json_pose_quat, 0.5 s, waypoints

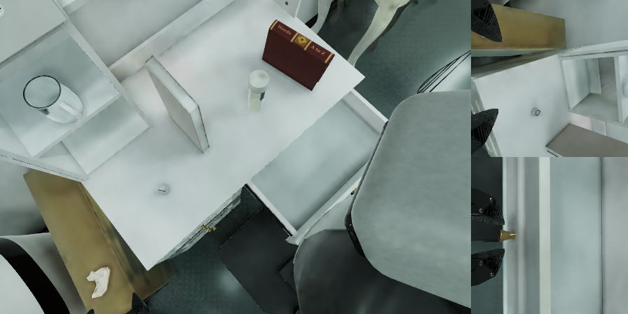R -2 -275 -89, 64 0 -77, 0 -100 0, 35. L 262 445 208, 74 -29 -60, -36 -93 1, 92. Camera 195 137 865, 19 -17 -97, -67 -75 0
{"right": {"position": [-0.002, -0.275, -0.089], "rotation": [0.001, -0.940, 0.001, -0.341], "gripper": 0.035}, "left": {"position": [0.262, 0.445, 0.208], "rotation": [0.086, 0.880, -0.160, 0.438], "gripper": 0.092}}

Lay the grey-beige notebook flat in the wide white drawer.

{"right": {"position": [-0.014, -0.270, 0.000], "rotation": [0.001, -0.938, -0.002, -0.347], "gripper": 0.036}}
